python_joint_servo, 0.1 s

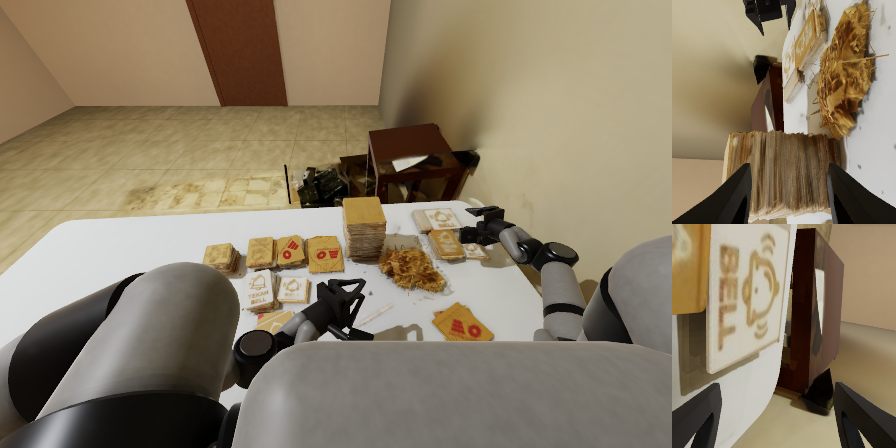R joints 0 22 26 -81 -74 -47 -18, 599 -361 69, 85 28 -44, 42 14 90, 59. L joints 13 76 -52 -144 -63 9 13, 315 9 136, 63 -75 -20, -31 0 -95, 39. Torso joints 609. Base. Camera 66 59 603, 69 0 -72, 0 -100 0
right.servo_j([0.007, 0.381, 0.452, -1.417, -1.294, -0.815, -0.322])
right.gripper.move(0.059)
left.servo_j([0.225, 1.318, -0.902, -2.520, -1.101, 0.157, 0.221])
left.gripper.move(0.039)
torso.move(0.609)
base.move(0.000, 0.000, 0.000)

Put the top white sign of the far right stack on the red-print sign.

right.servo_j([0.005, 0.381, 0.452, -1.413, -1.298, -0.815, -0.309])
right.gripper.move(0.060)
left.gripper.move(0.040)
